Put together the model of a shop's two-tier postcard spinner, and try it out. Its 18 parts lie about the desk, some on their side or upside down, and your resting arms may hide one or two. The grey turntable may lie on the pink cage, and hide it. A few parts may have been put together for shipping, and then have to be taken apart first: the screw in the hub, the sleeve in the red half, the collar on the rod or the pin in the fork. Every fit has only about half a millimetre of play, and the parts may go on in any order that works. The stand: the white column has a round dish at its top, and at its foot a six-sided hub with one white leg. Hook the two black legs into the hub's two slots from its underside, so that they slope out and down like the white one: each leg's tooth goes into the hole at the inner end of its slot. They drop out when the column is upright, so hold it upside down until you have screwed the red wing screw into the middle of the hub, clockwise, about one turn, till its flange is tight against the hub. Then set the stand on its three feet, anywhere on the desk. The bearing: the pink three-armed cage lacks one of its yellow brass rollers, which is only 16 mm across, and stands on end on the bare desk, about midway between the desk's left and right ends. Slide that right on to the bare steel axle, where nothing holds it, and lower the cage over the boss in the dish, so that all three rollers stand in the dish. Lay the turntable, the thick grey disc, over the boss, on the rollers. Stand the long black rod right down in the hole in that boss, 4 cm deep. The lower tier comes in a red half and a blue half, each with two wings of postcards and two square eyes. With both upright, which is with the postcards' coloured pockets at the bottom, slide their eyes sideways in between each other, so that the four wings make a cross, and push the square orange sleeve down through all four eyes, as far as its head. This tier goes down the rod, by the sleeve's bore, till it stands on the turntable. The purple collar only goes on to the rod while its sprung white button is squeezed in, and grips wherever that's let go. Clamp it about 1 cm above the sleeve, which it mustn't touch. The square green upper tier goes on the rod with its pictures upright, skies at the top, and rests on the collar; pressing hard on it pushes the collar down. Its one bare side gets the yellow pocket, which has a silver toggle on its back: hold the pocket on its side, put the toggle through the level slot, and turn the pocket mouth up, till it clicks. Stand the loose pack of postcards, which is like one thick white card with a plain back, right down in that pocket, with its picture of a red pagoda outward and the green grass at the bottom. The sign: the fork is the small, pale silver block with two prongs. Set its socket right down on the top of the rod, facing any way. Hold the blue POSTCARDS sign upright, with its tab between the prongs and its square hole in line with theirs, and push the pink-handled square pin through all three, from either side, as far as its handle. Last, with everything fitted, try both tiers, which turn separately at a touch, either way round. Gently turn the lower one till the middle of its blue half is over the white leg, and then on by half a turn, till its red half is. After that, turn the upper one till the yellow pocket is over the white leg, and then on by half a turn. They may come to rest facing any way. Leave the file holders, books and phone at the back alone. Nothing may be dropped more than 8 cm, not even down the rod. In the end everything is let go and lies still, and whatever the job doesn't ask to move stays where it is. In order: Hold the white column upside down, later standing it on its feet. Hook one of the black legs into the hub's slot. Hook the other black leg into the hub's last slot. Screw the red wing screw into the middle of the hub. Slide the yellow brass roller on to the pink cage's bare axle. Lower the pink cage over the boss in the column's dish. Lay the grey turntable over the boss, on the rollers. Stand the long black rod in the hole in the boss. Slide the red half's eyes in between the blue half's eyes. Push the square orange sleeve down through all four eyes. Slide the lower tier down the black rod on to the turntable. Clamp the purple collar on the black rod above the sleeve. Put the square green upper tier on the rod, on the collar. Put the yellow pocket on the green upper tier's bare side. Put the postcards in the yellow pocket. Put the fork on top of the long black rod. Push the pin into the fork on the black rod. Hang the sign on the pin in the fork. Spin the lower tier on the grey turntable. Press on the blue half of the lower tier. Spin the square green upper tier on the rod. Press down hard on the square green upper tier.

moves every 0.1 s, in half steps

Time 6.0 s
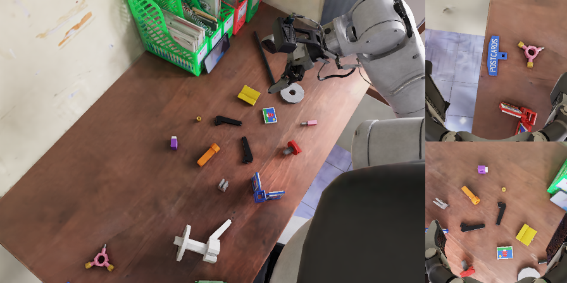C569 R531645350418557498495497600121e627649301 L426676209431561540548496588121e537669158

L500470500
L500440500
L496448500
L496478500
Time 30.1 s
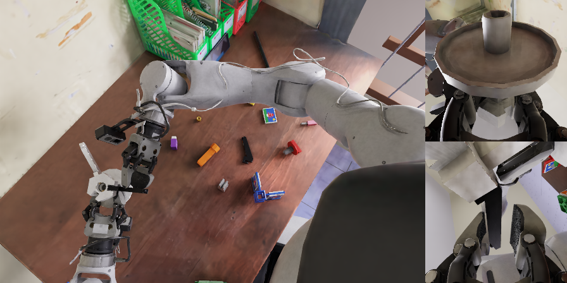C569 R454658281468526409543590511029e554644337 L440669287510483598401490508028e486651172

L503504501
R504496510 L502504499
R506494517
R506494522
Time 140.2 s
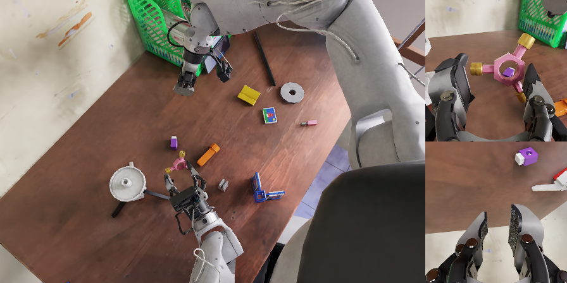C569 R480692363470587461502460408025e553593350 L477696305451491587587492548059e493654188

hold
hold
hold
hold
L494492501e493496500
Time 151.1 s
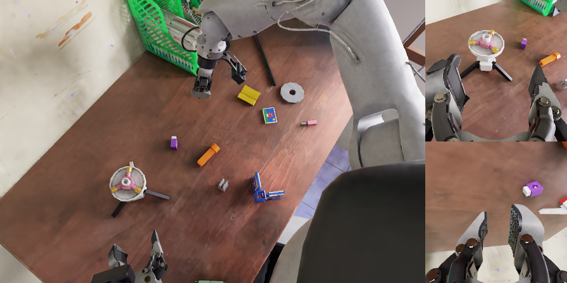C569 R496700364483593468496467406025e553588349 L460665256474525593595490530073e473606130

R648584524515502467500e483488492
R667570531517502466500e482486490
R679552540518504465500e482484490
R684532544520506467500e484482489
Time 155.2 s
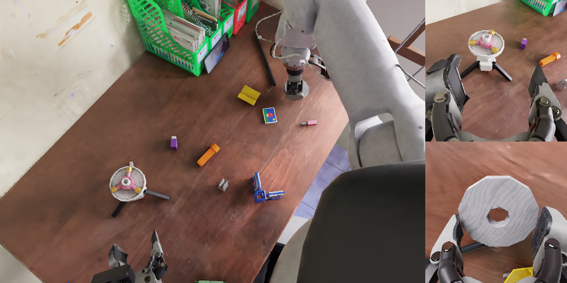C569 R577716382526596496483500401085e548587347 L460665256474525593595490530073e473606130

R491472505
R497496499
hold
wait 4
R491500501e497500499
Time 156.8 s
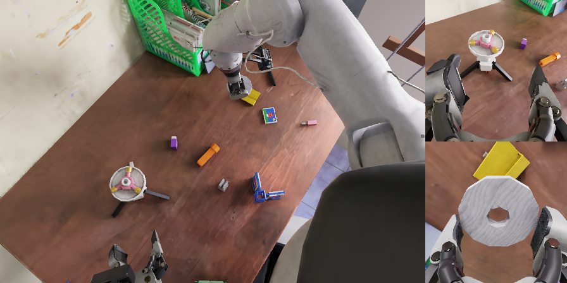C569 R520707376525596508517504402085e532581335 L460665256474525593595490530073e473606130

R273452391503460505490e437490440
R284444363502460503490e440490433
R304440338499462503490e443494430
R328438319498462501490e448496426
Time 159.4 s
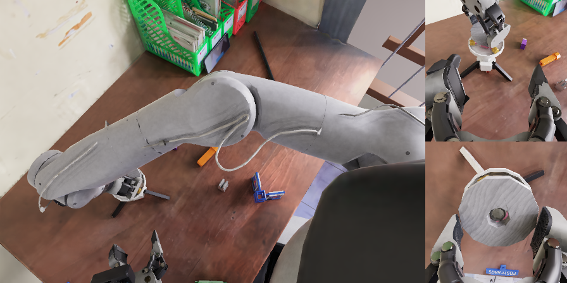C569 R443687294512597523589499455084e506596300 L460665256474525593595489530073e473606130

hold
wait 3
R501502497
R499504494
R498504492499500503490
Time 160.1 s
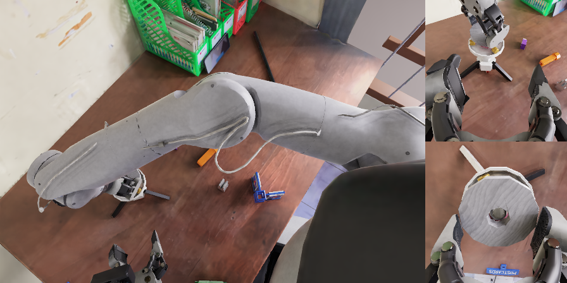C569 R443687293512597523589500455084e506596299 L460665256474525593595489530073e473606130

R498506497e497484480
R500508500e497482476
R500500500500500500490
R500500500
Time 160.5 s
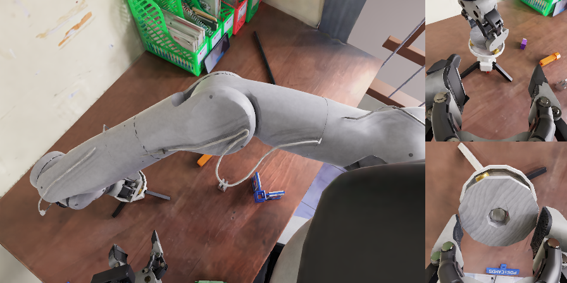C569 R443689292512597521589499454084e505595297 L460665256474525593595489530073e473606130

hold
hold
R498502501503500501490
R498506501
R498508501
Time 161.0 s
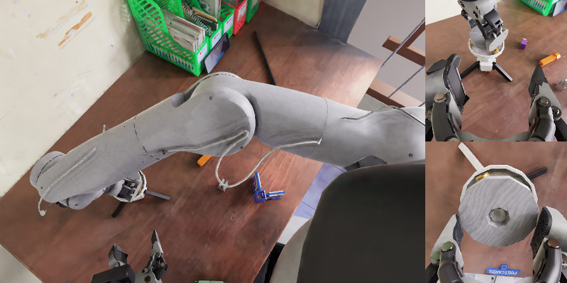C569 R443689293512597522589500454084e505595296 L460665256474525593595490530073e473606130

R498510501
R498508501503498501490e497498483
R498508501e497496483
R499502503
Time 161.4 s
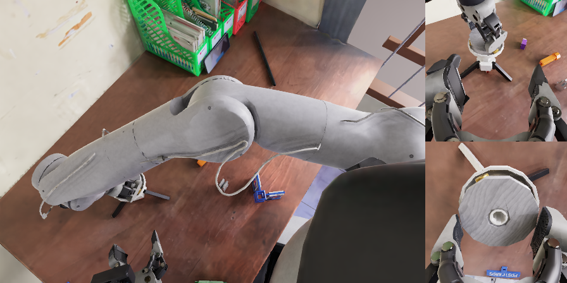C569 R442691293511597523589501455084e505595294 L460665256474525593595489530073e473606130

R500500500
hold
hold
hold
R500500500500500500515
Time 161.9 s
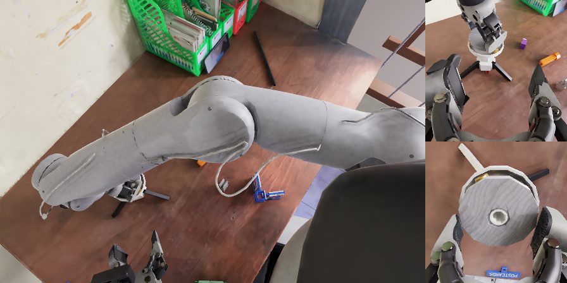C569 R442691293511597523589501455085e505595294 L460665256474525593595489530073e473606130

R500500500500500500515
R500500500500500500513
hold
hold
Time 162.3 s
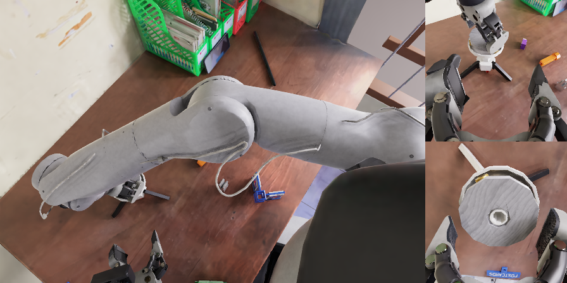C569 R442691293511597523589501455098e505594294 L460665256474525593595489530073e473606130

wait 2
R497476495
R495452489
R489436486
R491434485
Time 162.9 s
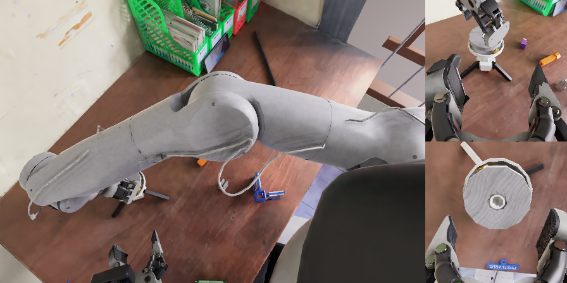C569 R442682291512597523589500455098e505591294 L460665256474525593595489530073e473606130

R494460490
R495482496
hold
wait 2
R500464500
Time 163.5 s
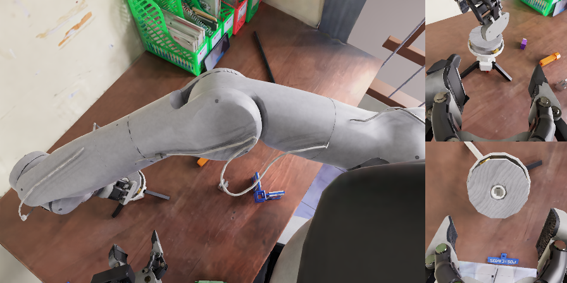C569 R442678290511597523589500455098e506588293 L460665256474525593595489530073e473606130

R500430500
R495408503
R495408503
R497444502
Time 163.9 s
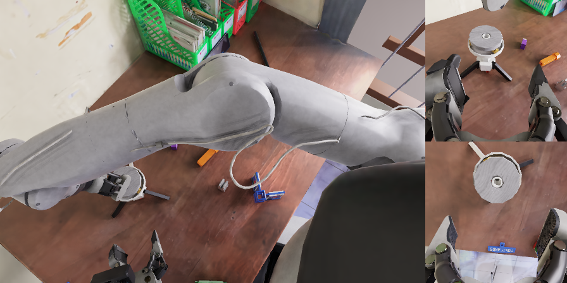C569 R441662290511597523589500455098e508581294 L460665256474525593595489530073e473606130

R496480500
hold
hold
R503504505e501500502
R512518519503502498500e501498506
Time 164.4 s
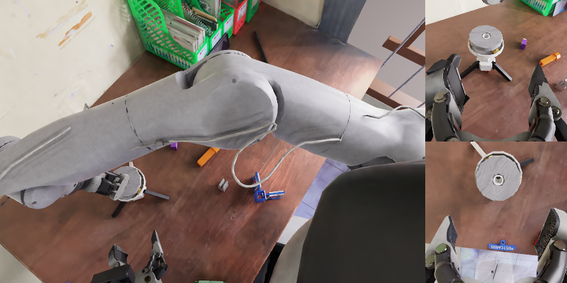C569 R442662290511597523589500455098e508579294 L460665256474525593595489530073e473606130

R525538541507504496500e505494511
R541558566509506495500e506490517
R561572592512508493500e510486524
R585580615514512489500e512484528
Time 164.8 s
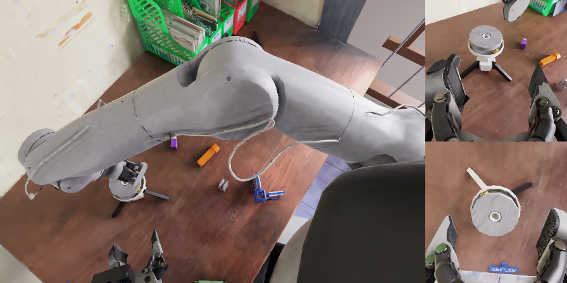C569 R451675303516595528587500451098e510578298 L460665256474525593595489530073e473606130

R609584632513516487500e516482530
R637582646512518485500e518478533
R665574654509522485500e521476534
R692562652507526484500e524474535
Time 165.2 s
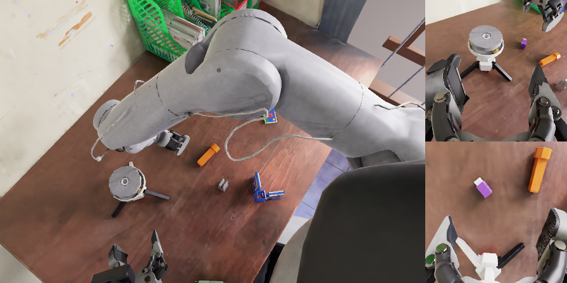C569 R479691330528591530580496440098e513574304 L460665256474525593595489530073e473606130

R712546639505530485500e525474534
R725530618502534487500e525476534
R729514590500536488500e527476533
R718500561498536492500e527478528
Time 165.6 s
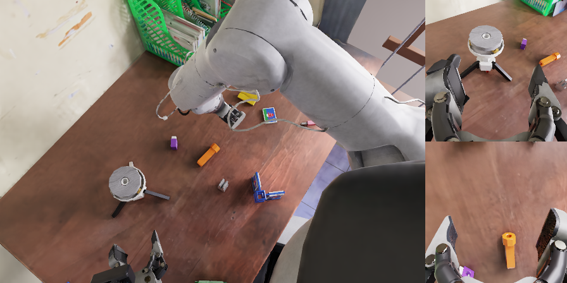C569 R522697351540589522564490424098e518570310 L460665256474525593595489530073e473606130

R699492533496534493500e525480525
R673486514497532495500e523484521
R639486497496528498500e518486517
R601488489497520499500e515490512
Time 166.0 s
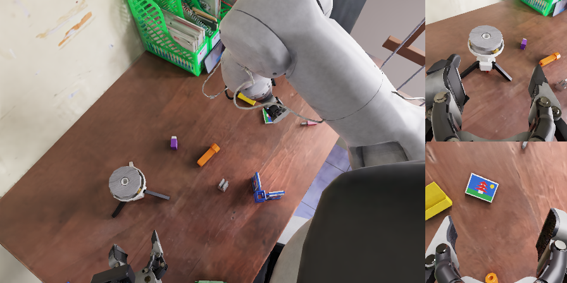C569 R554696353546588511547487413098e521567314 L460665256474525593595489530073e473606130

R559490492498512501500e510492508
R523496495e505496504
R506498501
hold
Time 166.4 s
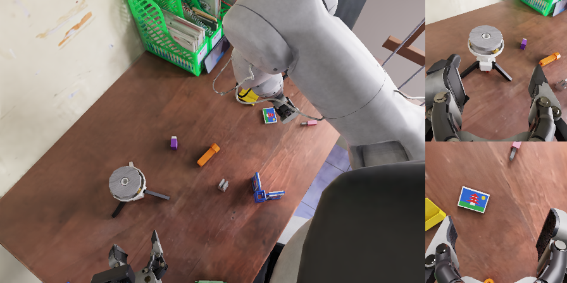C569 R559695352546588509544486411098e522567315 L460665256474525593595489530073e473606130

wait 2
R500502507e498504501
R499512529508500505500e493516504
R501524563515498509500e486532511
R506530590520496514500e482548516
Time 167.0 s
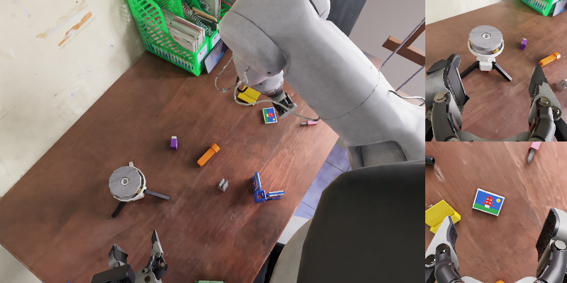C569 R558698361540590515545495411098e521571316 L460665256474525593595489530073e473606130

R509530619526490515500e479564520
R511526641530482514500e478576521
R512518653530472514500e479588523
R510508654529460513500e483598522
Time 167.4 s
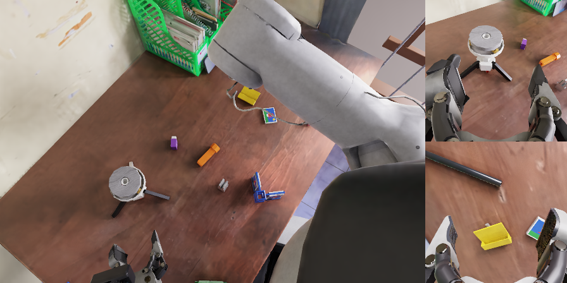C569 R557702390522589539558520421098e517585320 L460665256474525593595489530073e473606130

R506498644525450506500e491602520
R500494627516440499500e497606518
R491494600509430495500e505608516
R490500567502426487500e512606512
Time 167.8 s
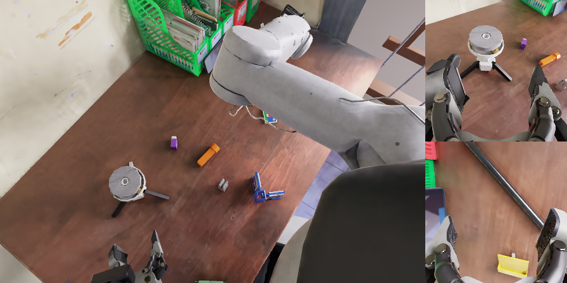C569 R552701413498585553586529457098e517605323 L460665256474525593595489530073e473606130

R493512535492426479500e517600508
R501522509482428474500e522592505
R512526488478434471500e525584503
R523526476477442470500e524570501
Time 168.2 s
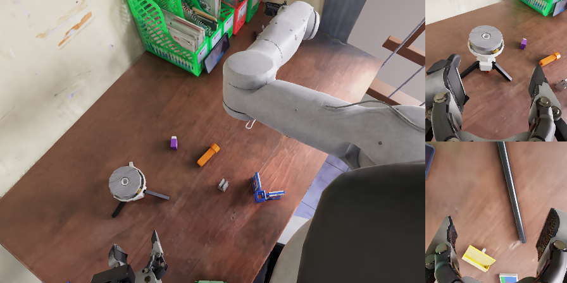C569 R551705413488592537599512502098e521622324 L460665256474525593595489530073e473606130

R528526473478454471500e523556500
R527520479484466477500e518542498
R519512486491480485500e511526498
R510506494496492493500e504512500
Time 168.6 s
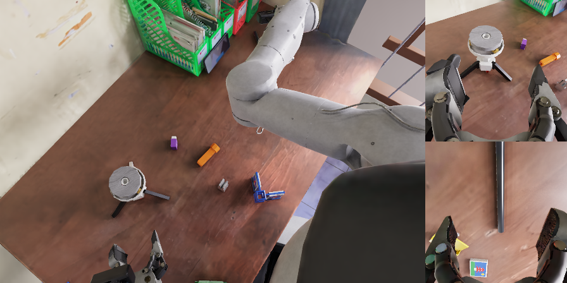C569 R555708409494596526598500522098e524629324 L460665256474525593595489530073e473606130

R503502498
hold
hold
hold
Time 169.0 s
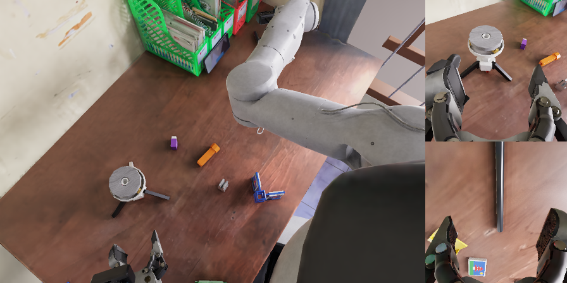C569 R555708409494596526597500523098e524630324 L460665256474525593595489530073e473606130

R499512503500500500460
R497524507500500500460
R497530507500500500460
R499530506500500500460e518538496
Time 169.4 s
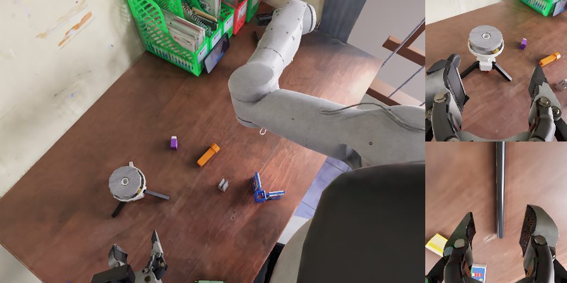C569 R554712411494596526597500523048e526632325 L460665256474525593595489530073e473606130

R500530507500502500470e520540495
R506532506498500497485
R500530507
R498528508
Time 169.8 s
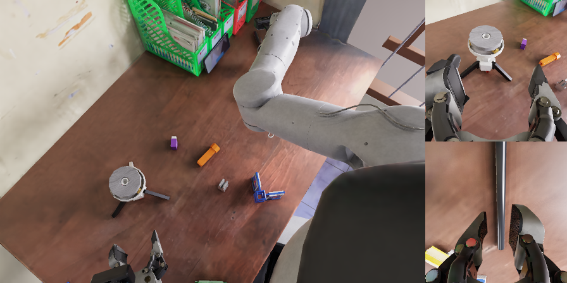C569 R554717412495597525597500522026e529637325 L460665256474525593595489530073e473606130

R499530506
R499532506
R500528504
R500522504
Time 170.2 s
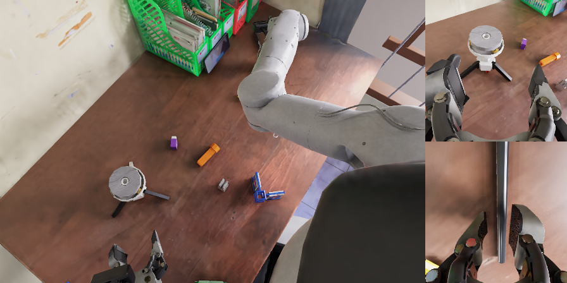C569 R554723413495597525597500522026e532639326 L460665256474525593595489530073e473606130

R500518504
R499514503
R501510502
R501506502500502500474
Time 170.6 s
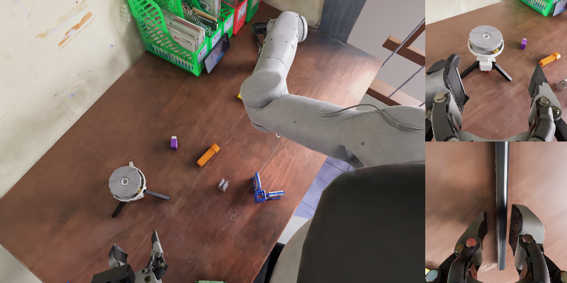C569 R554725414495597525597499522020e533640326 L460665256474525593595489530073e473606130

R500504500500502500474
R499502498501500502486
R500502500501500502490
R500502500500500500490
